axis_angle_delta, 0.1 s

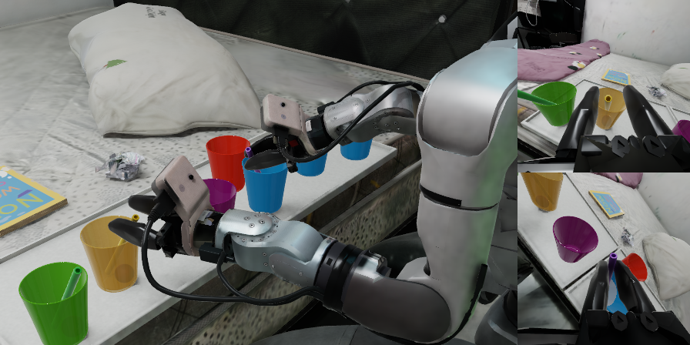R 360 46 124, 77 43 -47, 64 -59 50, 7. L 339 277 139, 93 36 -5, 36 -92 16, 36. Camera -181 583 513, 61 -63 -48, -71 -70 0

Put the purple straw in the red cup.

right position: -0.2 0.0 1.1; rotation: 0.87 -0.49 -0.07 1.2; gripper: 0.0
left position: 0.0 0.0 0.0; rotation: 0.63 0.71 0.32 0.1
